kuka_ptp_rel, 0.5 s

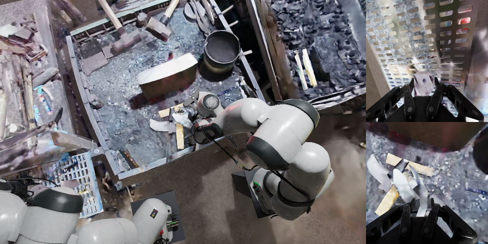R joints 28 31 2 -139 9 175 -5, 437 -57 81, 8 8 -99, 43 -90 -3, 51. L joints 42 20 20 -116 -2 122 -27, 245 779 254, -18 -13 -97, 98 -2 -18, 63. Camera 198 92 1304, 18 -5 -98, -25 -97 0

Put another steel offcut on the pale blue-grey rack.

R: PTP_REL {A1 0.06, A2 -0.01, A3 -0.04, A4 0.01, A5 0.16, A6 -0.01, A7 -0.14}
L: PTP_REL {A1 -0.01, A2 -0.08, A3 0.01, A4 -0.11, A5 0.05, A6 0.04, A7 -0.02}
L: GRIP(22.4)
